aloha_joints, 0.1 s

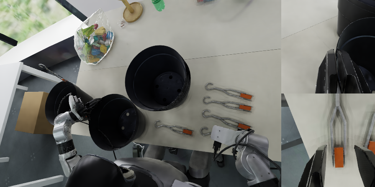R joints 22 -87 -12 -38 11 38 64, 156 -247 36, 5 15 -99, 98 -19 2, 35. L joints 16 68 44 -1 -51 36 -71, 246 281 175, 65 -66 -38, -66 -74 17, 3. Camera 155 -204 718, 20 46 -87, 13 -89 -44
[0.279, 1.190, 0.774, -0.015, -0.887, 0.626, -1.244, 0.03, 0.389, -1.511, -0.213, -0.670, 0.185, 0.667, 1.116, 0.43]

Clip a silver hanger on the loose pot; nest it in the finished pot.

[0.306, 1.196, 0.782, -0.021, -0.896, 0.640, -1.238, 0.00, 0.402, -1.515, -0.219, -0.667, 0.183, 0.672, 1.118, 0.41]
